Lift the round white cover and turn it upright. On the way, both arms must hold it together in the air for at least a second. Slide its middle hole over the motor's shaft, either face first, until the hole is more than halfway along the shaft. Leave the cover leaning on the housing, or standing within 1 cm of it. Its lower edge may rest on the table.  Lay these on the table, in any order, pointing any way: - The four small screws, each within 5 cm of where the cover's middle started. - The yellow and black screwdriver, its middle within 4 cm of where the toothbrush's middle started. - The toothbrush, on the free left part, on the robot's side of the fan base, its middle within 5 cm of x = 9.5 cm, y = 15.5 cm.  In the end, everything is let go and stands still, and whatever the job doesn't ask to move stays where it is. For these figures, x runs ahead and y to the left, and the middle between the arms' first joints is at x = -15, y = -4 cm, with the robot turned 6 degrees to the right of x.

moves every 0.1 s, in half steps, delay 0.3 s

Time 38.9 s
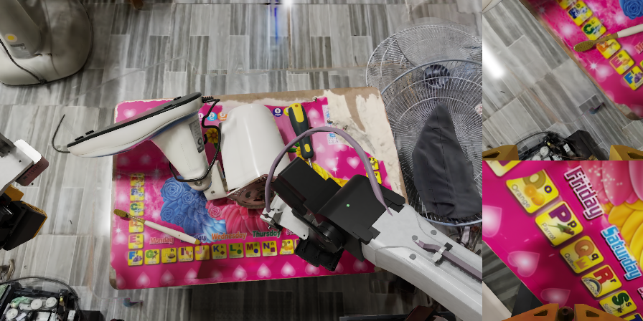C571 R526665267503600498546500589006 L420629278522594527580499440040

R375544506501486505495
R412564515503494507495
R455558513
R474544508
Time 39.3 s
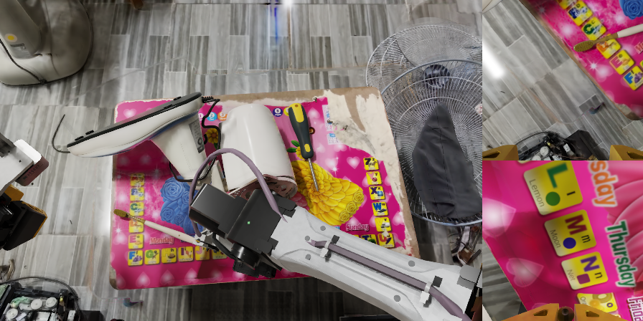C571 R501671265503600499526500596006 L420629278522594527580499440040

R486524501
R495518497
R500512493
R501508494
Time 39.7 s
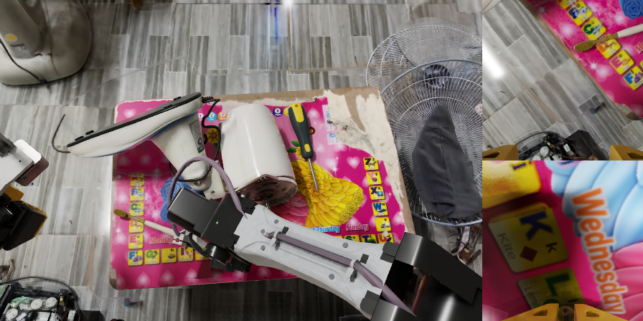C571 R493681268500600500525500597006 L420629278522594527580499440040

R500504493
R500504493
R500504493
R500504493
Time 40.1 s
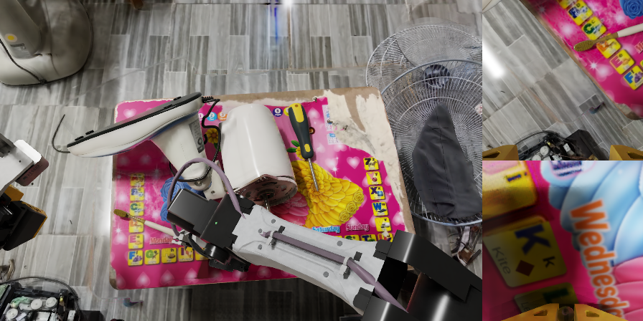C571 R493682268501600500525500597006 L420629278522594527580499440040

R499502495
R499502495
R499500495
hold
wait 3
